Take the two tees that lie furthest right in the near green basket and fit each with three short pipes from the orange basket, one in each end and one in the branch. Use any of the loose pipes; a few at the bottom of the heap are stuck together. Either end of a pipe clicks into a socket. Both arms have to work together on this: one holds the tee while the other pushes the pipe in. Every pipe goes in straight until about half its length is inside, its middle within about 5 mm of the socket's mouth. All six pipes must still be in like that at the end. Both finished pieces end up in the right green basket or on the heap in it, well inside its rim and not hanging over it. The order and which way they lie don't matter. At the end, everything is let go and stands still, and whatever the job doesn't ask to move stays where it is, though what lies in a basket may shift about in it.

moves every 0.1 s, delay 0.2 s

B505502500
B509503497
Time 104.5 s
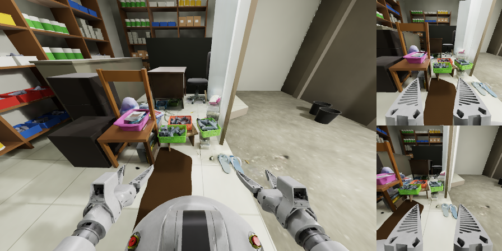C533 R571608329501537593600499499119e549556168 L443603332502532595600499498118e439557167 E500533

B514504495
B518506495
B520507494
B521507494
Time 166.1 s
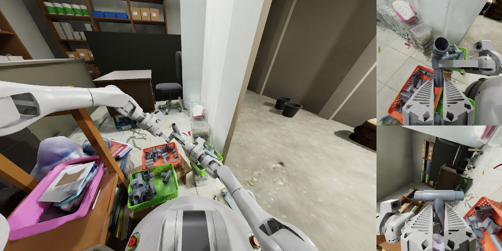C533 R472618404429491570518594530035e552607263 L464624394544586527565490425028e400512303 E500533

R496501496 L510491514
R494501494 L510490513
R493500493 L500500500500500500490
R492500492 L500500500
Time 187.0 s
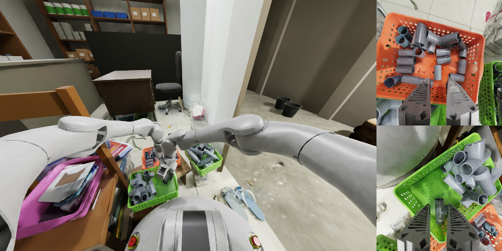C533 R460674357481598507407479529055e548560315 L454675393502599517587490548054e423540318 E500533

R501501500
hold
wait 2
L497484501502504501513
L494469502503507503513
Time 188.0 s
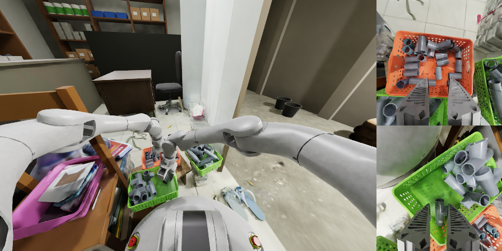C533 R460676357481598507406479529055e548561315 L452666394500598521591492540065e417534316 E500533

L492453502507515505500
L490452503507514505500
L494474502505510503500
L496496501503506502500
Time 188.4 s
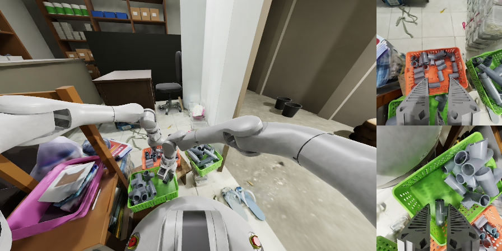C533 R460676357481598507406479529055e548561315 L448648395498595530598496520065e407523310 E500533

L500508498501504501500
L501508498501504500500e503496501
L501509498501504500500e503495501
L503501505503503500500
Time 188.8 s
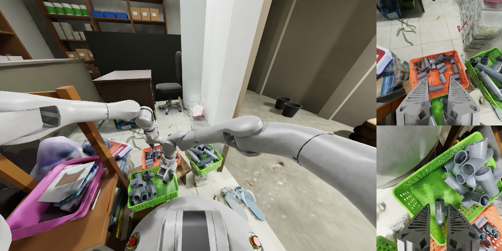C533 R460676357481598507406479529055e548561315 L445644395497594535600499509065e404519308 E500533

L504502504503502500500
L503504501
L502503500
L502501500
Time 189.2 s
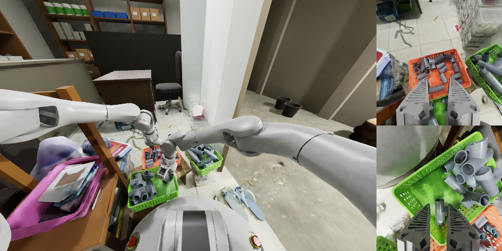C533 R460676357481598507406479529055e548561315 L445645395498593537600500505065e404518308 E500533

L502500500
L502500500
L502500500
hold
hold
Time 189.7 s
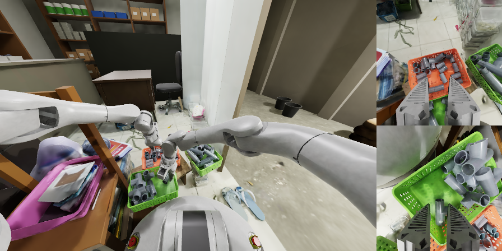C533 R460676357481598507406479529055e548561315 L445646395498593538600500505065e404519308 E500533

hold
hold
R500483500504502505511
R501466500508504509511
R495463506511507511506
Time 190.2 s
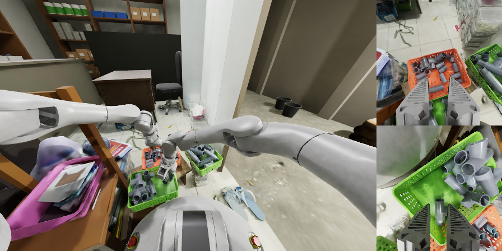C533 R460676357481598507406479529055e548561315 L445646395498593538600500505065e404519308 E500533

R485468510512508512500
R473483509512507513500
R470494508510506511500
R476502502506505508500
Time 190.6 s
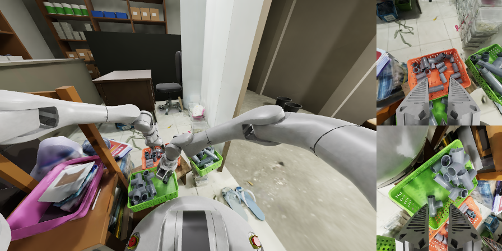C533 R457664358468592522413462532065e562554319 L445646395498593538600500505065e404519308 E500533

R480506500504503505500e493521491
R483508501502501503500e491520491
R486510500501501503500
R489508500
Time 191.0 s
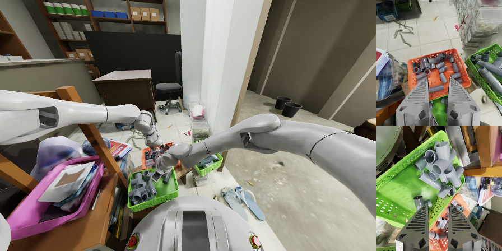C533 R446662362458584535421447532065e561561316 L445646395498593538600500505065e404519308 E500533

R490506500501501502500
R491504501
R492503500501501501500
R492502501
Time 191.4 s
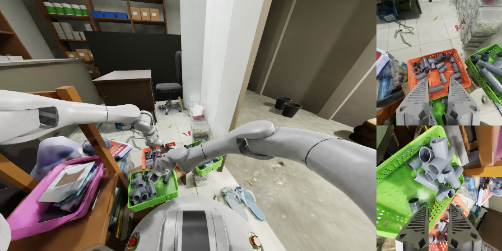C533 R443665363457582537423445532065e558565314 L445646395498593538600500505065e404519308 E500533

R492503501501500501500
R493503501501500502500
R494503499
R497502499
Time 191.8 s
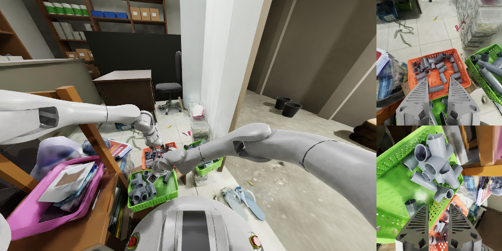C533 R441666364457581539424444532065e556567313 L445646395498593538600500505065e404519308 E500533

R497500499
R497500498
R498500498
R498500498
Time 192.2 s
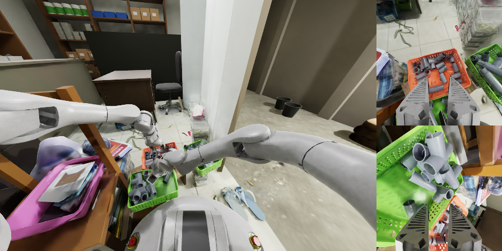C533 R440667364456581539425443532065e556568313 L445646395498593538600500505065e404519308 E500533

R498500498
R498500499
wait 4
R501499498498504501480
R502498496497507502480
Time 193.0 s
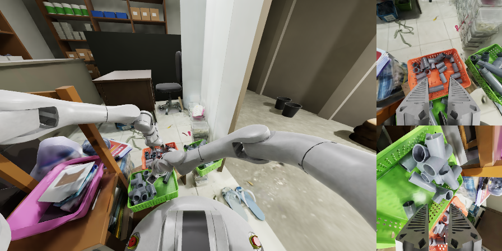C533 R439667364455581539425443532065e556568313 L445646395498593538600500505065e404519308 E500533

R503499493495508502491
R505499493495508502500
R504500496496506501500
R504502495495508502500
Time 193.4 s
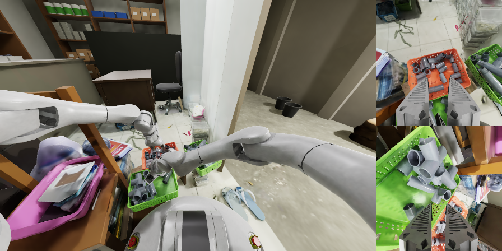C533 R439665363456581539428442539044e555569312 L445646395498593538600500505065e404519308 E500533

R503501494494511503500
R503502493493512503500
R502505495493511502500
R500508496493511502500
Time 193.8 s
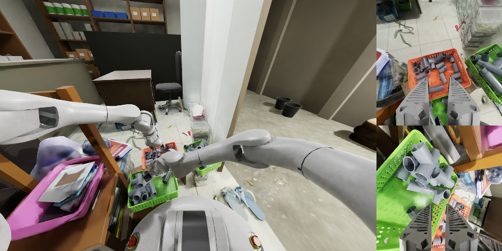C533 R439664362458582539436442550044e555571311 L445646395498593538600500505065e404519308 E500533

R500509497493511502500
R500507497495508502500
R500506498496507502500
R500507500496507502500
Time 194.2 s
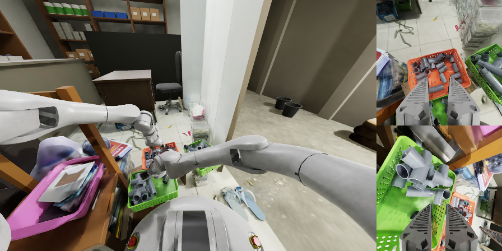C533 R439666361460584538447445565044e551576307 L445646395498593538600500505065e404519308 E500533

R499508500495508502500
R499508500495509502500
R500506499496506501500
R500507498498503500500
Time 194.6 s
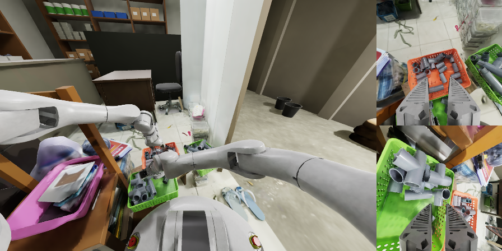C533 R438668362462584537456448573044e549578305 L445646395498593538600500505065e404519308 E500533

R499506500
R498506500
R498506501
R498506501
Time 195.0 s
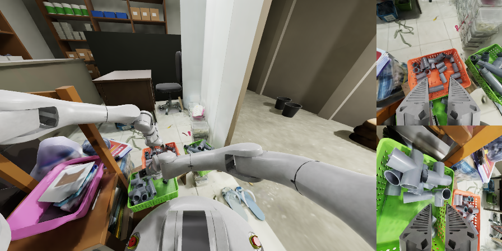C533 R438670362463585537460449576044e546580303 L445646395498593538600500505065e404519308 E500533

R498506501
R498506500
R498507500
R498507500
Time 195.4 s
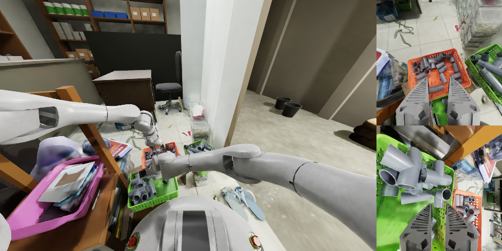C533 R437672363463585537460449576044e545580302 L445646395498593538600500505065e404519308 E500533

R498507501
R498507501
R498507501
R498506500
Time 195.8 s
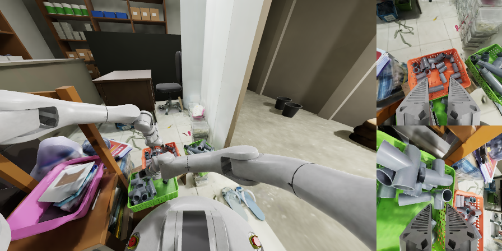C533 R436674364463585537460449576044e543581301 L445646395498593538600500505065e404519308 E500533

R499506501
R499506501
R498507501
R498507501
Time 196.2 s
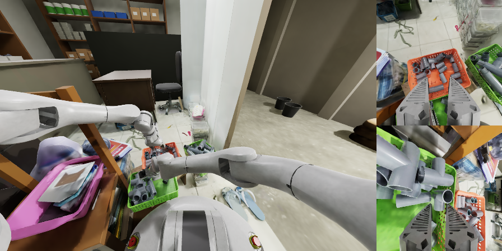C533 R435676364463585537460449576044e541581300 L445646395498593538600500505065e404519308 E500533

R498506501
R498506502
R499505501
R500503500
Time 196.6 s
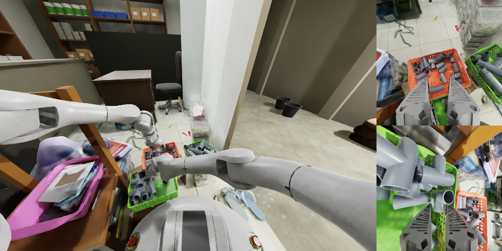C533 R434678365463585537460449576044e539582299 L445646395498593538600500505065e404519308 E500533

hold
hold
hold
R501501500500500500460
R500500500500500500460 L500500501
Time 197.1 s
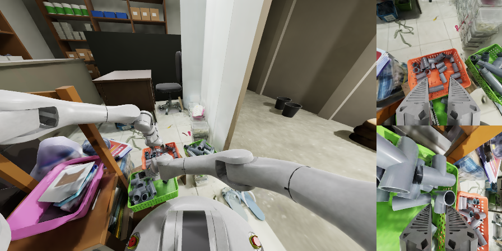C533 R434679365463585537460449576044e539582298 L445646395498593538600500505065e404519308 E500533

R500500499500500500465
R500500499500500500465
R500500499500500500465
hold
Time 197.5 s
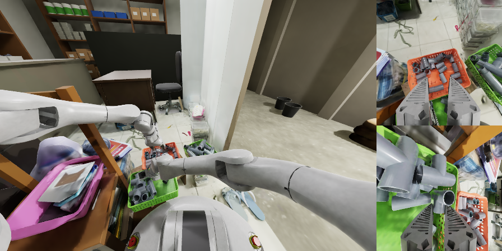C533 R434679365463585537460449576036e539582298 L445646395498593538600500505065e404519308 E500533

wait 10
R502490499
R503481497
R507470498502501502490
R511464500503502504490
R510475501502501503490
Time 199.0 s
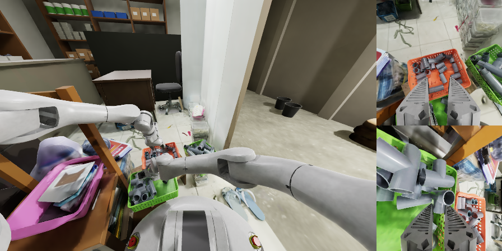C533 R434676364462585537459449576036e541581300 L445646395498593538600500505065e404519308 E500533

R519483504504502502490 Le504494502
R528483505506504502490 Le504493502
R535482505508505503490 L502495504
R537489505508504504490e540513491 L501498501
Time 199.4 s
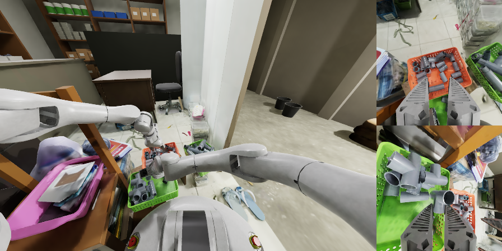C533 R438666362460582541463445575036e550580304 L445647394498593537600500504065e404518308 E500533

R539495505508504504490
R541498506507505504490
R527499505505503502490
R525496506505503504490 L500488498503498501500
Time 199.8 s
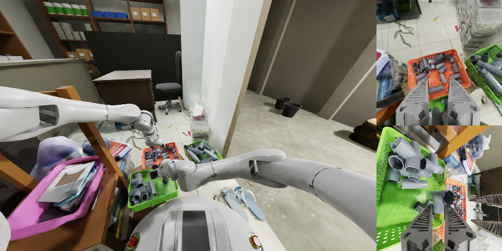C533 R454660365458573554472433569036e567585300 L445646396498593538600500505065e404517308 E500533

R528489511508503508490 L500476496505495501500
R533490511508503509490 L499472496506494501500
R530487513507503510490 L490494498508493501500
R527481516508503513490 L482517499510491500500e490511493
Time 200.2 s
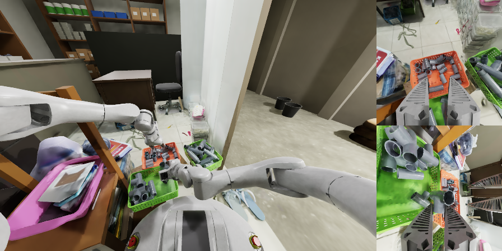C533 R463657368455565561479426564036e578588295 L445642394496591541600501508065e403516306 E500533

R521485513506502511490e528506472 L480525495507493501500e495512497
R519489510504502510490 L486522500507494500500
R516484512505502511490 L485526503509493500500
R516484512505502511490 L484533498507492500500
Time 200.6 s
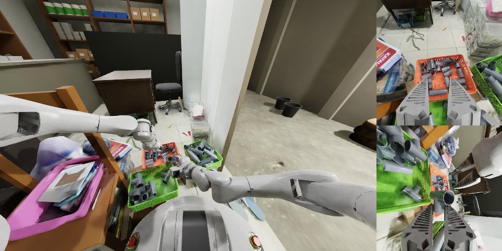C533 R474650375448550570495417555036e593590284 L439645394490585551598500519065e399519304 E500533

R517483514505502512490 L493530494507491502500
R520480518505502514490 L501526492509490504500
R517485515504502511490 L506522490507493503500
R517487517504502509490 L506524491506494503500e526523517
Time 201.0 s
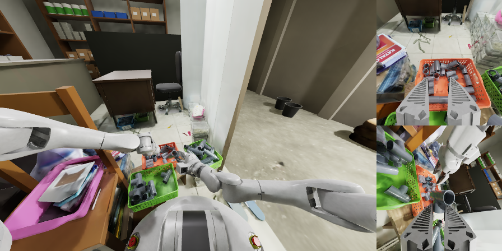C533 R479641381443534575511413548036e600590277 L434654395481578559595499532065e401529306 E500533

R517484522505503510490 L503524495507493503500e533526519
R518484524506503510490 L505520500508493503500
R510492514503501506490 L505513500505496502500
R500497514502501504490 L500515502
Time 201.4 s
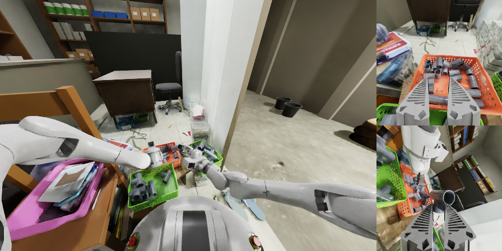C533 R485634387441522578524413542036e603590274 L435662392472572563591499541065e409539312 E500533

R494497517502502504490e484511502 L496513507502499501500e518506507
R491497517502501505490e482512502 L495513508e521505508
R490500510502500504490 L499507510502499501500
R493499509502501503490 L499504510
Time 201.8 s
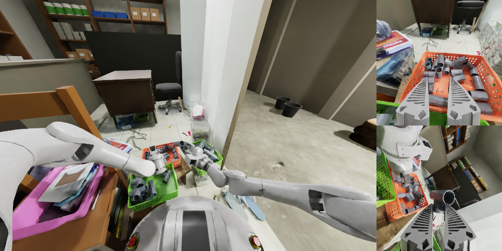C533 R488632394442514580531413538036e600591274 L434669393468569565589499545065e416545314 E500533

R494497509502501502490 L497507504501499500500
R495497508 L498506503e514501505
R496496507502500502490 L498506502e516499506
R496494507 L502499508502500500500
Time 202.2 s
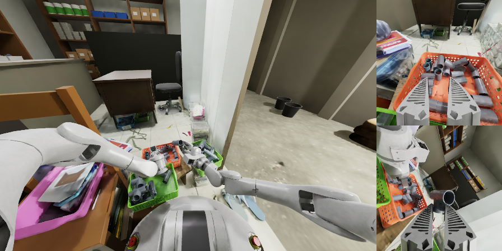C533 R485634398443511581535414536036e595594275 L433672395466568566589499546065e421547316 E500533

R496495508 L501500508
R496495508502500501490 L498504504501499501500
R497494506 L499504501e510501503
R498494503 Le508499503
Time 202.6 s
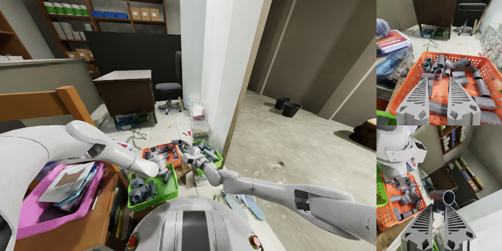C533 R484634400443509582537414535036e593595276 L433673397466567566588499547065e425547317 E500533

R499494503 L501498503
R499495503 L501497503
R499495502 L500498502
R499495502
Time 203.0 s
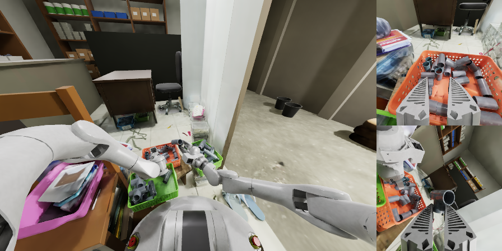C533 R484634400443508582537414535036e592596276 L433674397465567566588499547065e427547318 E500533

R499496502
R499497501
hold
hold
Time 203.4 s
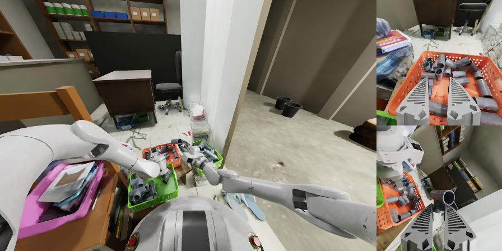C533 R483633401443507582537414534036e592595276 L433674397465566566588499547065e427547318 E500533

hold
L498500502500503500478
L496500504500505500478
L495499504500506500490
L496500503500506500500
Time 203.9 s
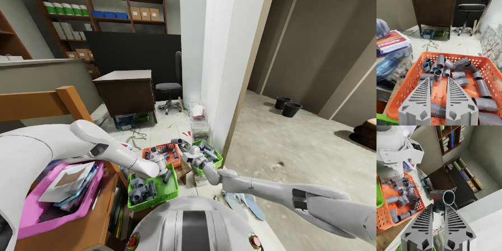C533 R483632401443507582537414534036e592595276 L432674398467566567589498546046e427547318 E500533

L495500502500506501500e498493501
L497500501499504501500e502493502
L500499505500504500500
L501501505500506499500
